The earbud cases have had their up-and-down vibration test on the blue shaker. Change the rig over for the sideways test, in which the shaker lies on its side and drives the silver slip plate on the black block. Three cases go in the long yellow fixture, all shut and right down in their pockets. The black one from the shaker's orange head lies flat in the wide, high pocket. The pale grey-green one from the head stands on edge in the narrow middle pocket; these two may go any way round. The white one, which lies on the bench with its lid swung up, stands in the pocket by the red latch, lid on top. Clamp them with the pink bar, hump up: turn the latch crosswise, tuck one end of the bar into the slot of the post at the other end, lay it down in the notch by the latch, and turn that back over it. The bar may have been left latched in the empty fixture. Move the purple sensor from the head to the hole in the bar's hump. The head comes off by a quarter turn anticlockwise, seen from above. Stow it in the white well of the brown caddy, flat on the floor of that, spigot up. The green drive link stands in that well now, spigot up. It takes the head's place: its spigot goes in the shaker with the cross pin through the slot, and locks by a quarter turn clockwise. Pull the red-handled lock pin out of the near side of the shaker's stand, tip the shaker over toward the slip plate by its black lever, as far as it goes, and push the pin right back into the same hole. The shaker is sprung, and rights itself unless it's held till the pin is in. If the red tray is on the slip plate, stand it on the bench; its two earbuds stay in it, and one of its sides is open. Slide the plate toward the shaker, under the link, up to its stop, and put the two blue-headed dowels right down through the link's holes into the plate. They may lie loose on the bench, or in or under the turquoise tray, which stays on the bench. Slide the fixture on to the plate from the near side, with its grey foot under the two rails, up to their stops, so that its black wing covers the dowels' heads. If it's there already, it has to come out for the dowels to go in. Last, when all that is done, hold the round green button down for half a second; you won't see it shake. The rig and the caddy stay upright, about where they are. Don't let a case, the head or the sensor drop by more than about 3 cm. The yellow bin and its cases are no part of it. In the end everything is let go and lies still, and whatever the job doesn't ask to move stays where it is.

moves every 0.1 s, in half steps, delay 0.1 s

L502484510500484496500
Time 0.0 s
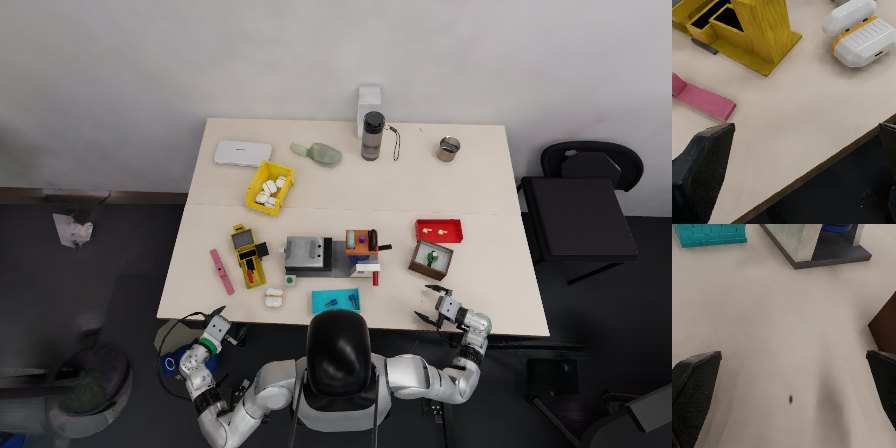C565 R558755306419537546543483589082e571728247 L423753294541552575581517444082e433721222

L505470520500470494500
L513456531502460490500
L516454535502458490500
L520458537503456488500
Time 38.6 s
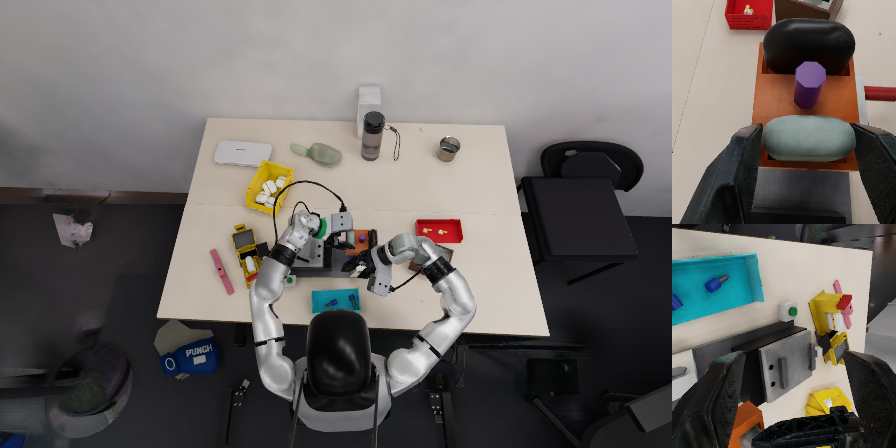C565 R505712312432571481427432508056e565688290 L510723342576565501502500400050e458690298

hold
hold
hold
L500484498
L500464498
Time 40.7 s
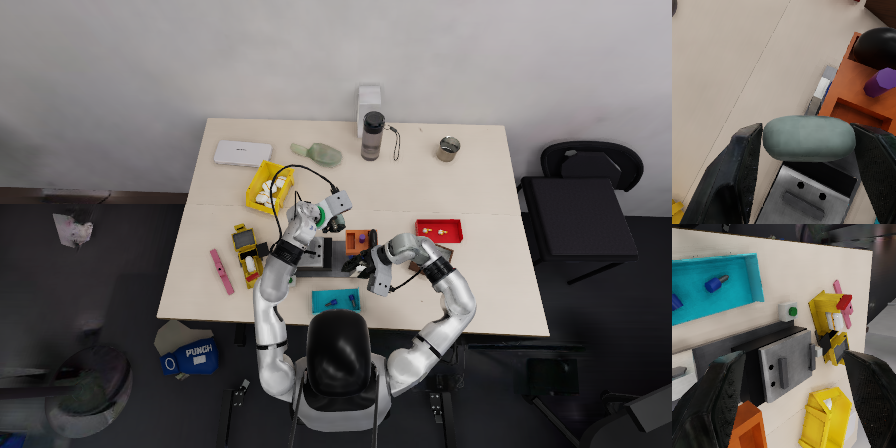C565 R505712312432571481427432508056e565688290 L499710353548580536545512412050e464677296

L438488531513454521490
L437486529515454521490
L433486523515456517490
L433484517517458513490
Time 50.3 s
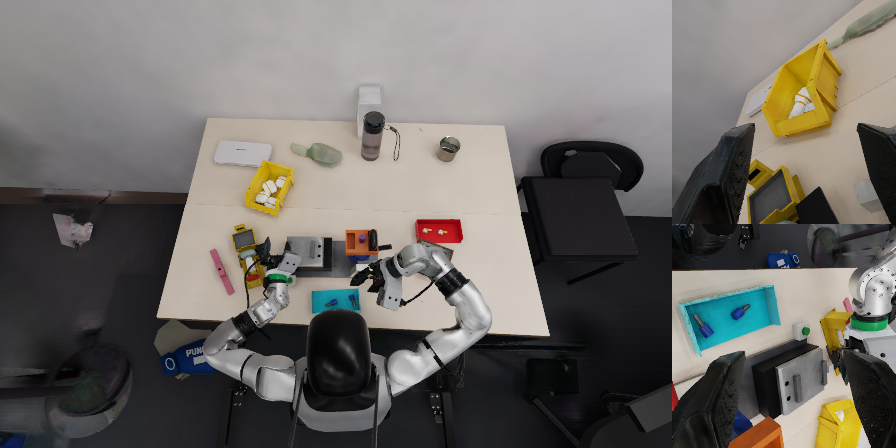C565 R510709302436574478423437511056e570682282 L455727345497506600572569498058e425716268

L540470502526526535500
L540472502526524535500
L540472504526524535500
L540476502526524535500
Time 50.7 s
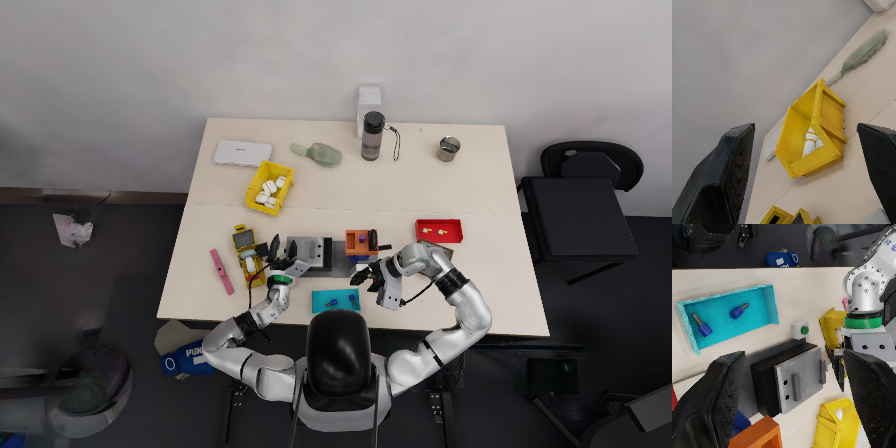C565 R510709302436574478423437511056e570682282 L461724345511493599556583499058e425714269

L538476502526526535500
L538478502526526535500
L540478502524526535500
L540480500524526535505
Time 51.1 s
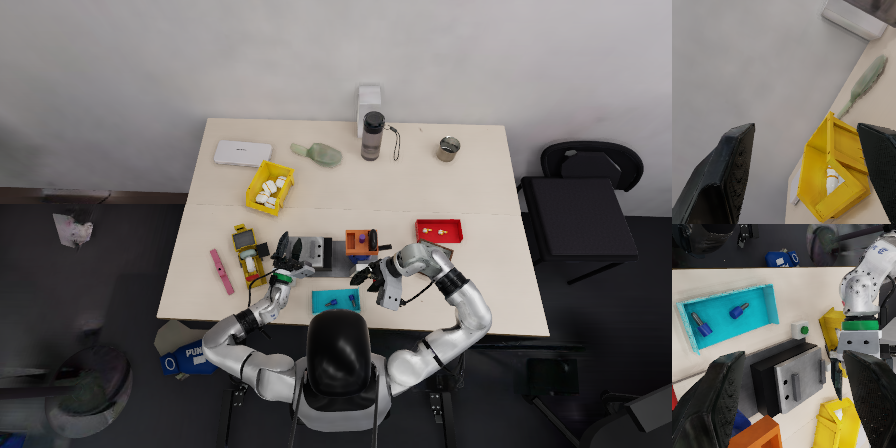C565 R510709302436574478423437511056e570682282 L468721346528484595538592505058e426713271

L540482500524526535505e502498506
L540482500524526535500e504498508
L540480500526526535500
L540478502526526535500
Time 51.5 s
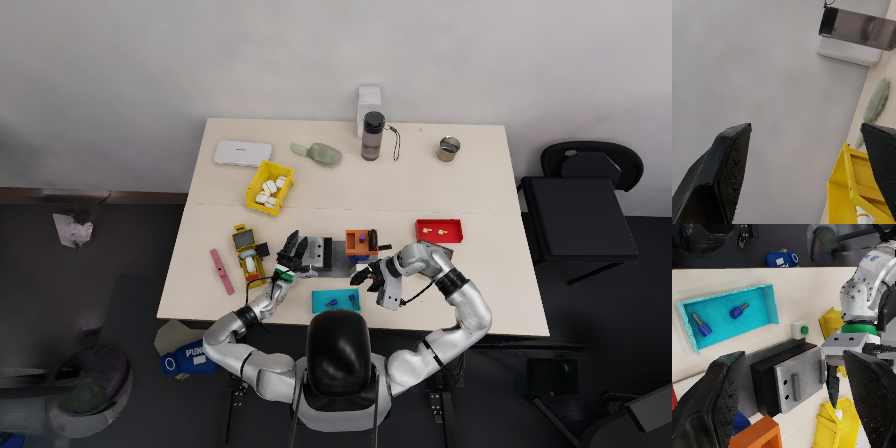C565 R510709302436574478423437510056e570682282 L474718346546479586520597513063e426712273

L540486500524524535500
L540488500524524535500
L538488500522524535500
L538490500522526535505
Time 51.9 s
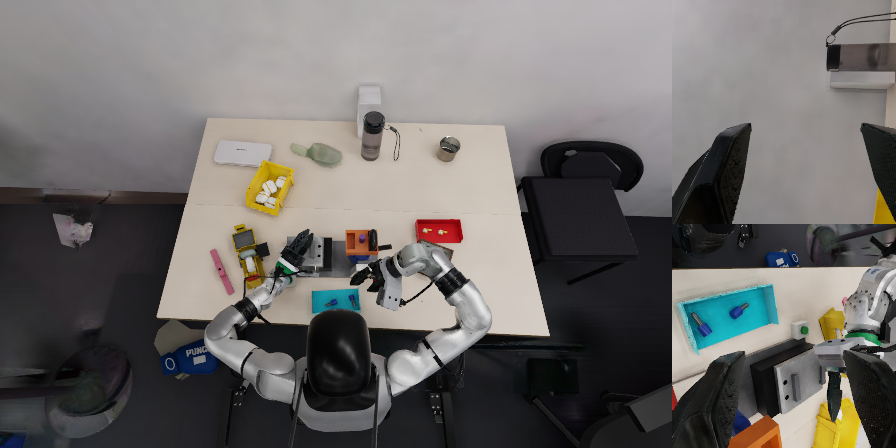C565 R510709302436574478423437510056e570682282 L481716347562478576502597526063e427710276

L538490500522524535505
L536494500522524535500
L534494500522524535500
Re498490498 L534494500522524535500
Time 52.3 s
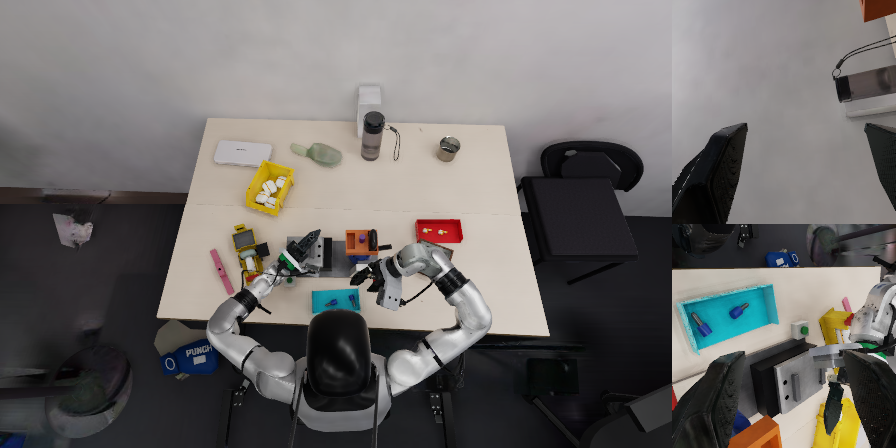C565 R510709302436574478423437510056e570682282 L487715346576484563487591539067e430707280

Re498490498 L534494500524524535500
L534494500524524535505
R504504500 L532496501522522535505
R502498500 L530496501522522535500
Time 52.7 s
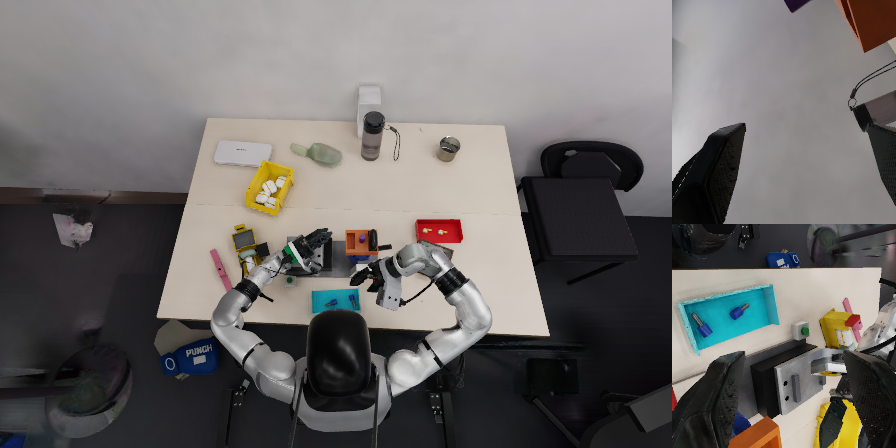C565 R510709302436574478423437511056e570681282 L494714346587493548476581554072e433704285

L528498499522522535500
L528498499522522535500
L526498499522522533500
L526498499522522533500
